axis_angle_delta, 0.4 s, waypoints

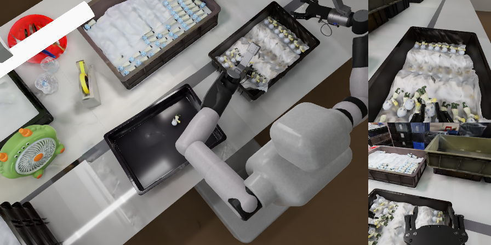R 439 -520 267, 88 22 -42, 24 -97 1, 70. L 419 -266 72, 20 -72 -67, -96 -26 0, 23. Camera 105 368 1387, 21 -16 -96, -62 -78 0

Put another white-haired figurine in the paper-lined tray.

right position: 0.0 0.0 0.0
left position: 0.0 -0.1 -1.1; rotation: 0.00 0.10 -0.99 0.3; gripper: 4.2
